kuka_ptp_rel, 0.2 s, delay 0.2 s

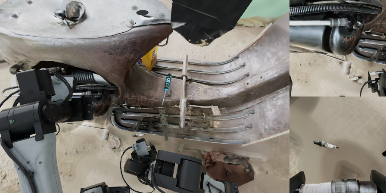R joints 72 127 42 21 45 41, 219 60 172, 77 7 -63, 25 -95 19, 75. L joints 14 76 99 -83 6 10, 275 278 571, 50 2 -86, 3 -100 0, 98. Camera 37 52 1068, 48 -1 -88, -4 -100 -1

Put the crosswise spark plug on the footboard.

R: PTP_REL {A1 -0.39, A2 -5.55, A3 4.18, A4 -9.64, A5 0.34, A6 -0.49}
R: GRIP(69.9)
